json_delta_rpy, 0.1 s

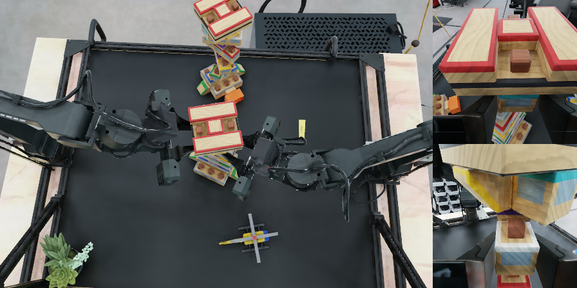R -15 -21 239, 39 91 -14, 92 -39 0, 31. L -14 41 285, 18 -87 -45, -98 -21 0, 38. Camera -223 -13 959, 28 2 -96, 5 -100 0

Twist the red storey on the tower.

{"right": {"grip": 0.00}, "left": {"position": {"x": 1.0, "y": 0.9, "z": 0.5}, "rotation": {"roll": 0.0, "pitch": -0.2, "yaw": 0.3}, "grip": 0.58}}
